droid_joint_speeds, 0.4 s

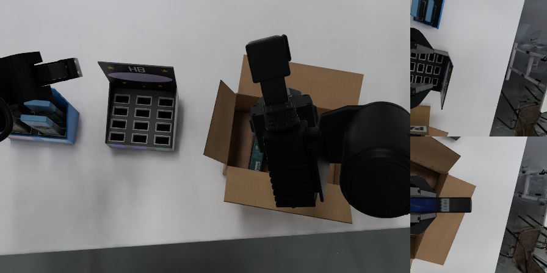R joints -75 -35 86 -100 -119 31 -75, 528 -92 208, 60 -12 -79, 13 -96 24, 22. L joints -56 54 -45 -92 132 48 57, 553 233 263, 47 -27 -84, 7 -94 34, 42. Camera 326 28 803, 24 -1 -97, 0 -100 0

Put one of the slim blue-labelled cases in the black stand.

[-0.08, 0.18, 0.13, 0.03, 0.39, 0.08, 0.09, 0.91, -0.22, -0.37, -0.09, 0.36, 0.37, -0.07, 0.31, 0.61]
